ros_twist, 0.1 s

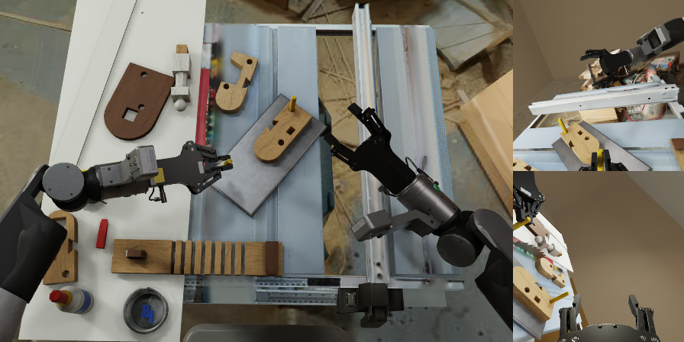R 506 -106 168, 71 70 8, 29 -39 87, 69. L 466 91 98, 27 -92 -28, -95 -21 -23, 9. Camera 172 32 909, 33 0 -95, 1 -100 0

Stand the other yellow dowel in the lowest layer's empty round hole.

right_twist: {linear: {x: 0.000, y: 0.000, z: 0.000}, angular: {x: 0.00, y: 0.00, z: 0.00}}
right_gripper: {position: 0.070}
left_twist: {linear: {x: 0.021, y: -0.060, z: -0.005}, angular: {x: -0.11, y: 0.07, z: 0.06}}
left_gripper: {position: 0.000}
